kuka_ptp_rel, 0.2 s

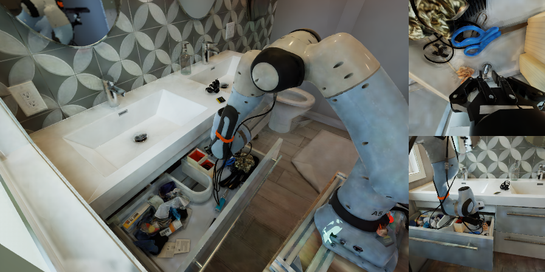R joints 10 51 -10 -120 5 186 15, 596 -29 -242, 27 -12 -96, 25 97 -5, 30. Camera 59 527 524, 57 -51 -64, -67 -75 0

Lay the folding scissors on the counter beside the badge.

PTP_REL {A1 -0.05, A2 0.00, A3 0.03, A4 -0.04, A5 -0.01, A6 0.12, A7 -0.05}
GRIP(30.1)
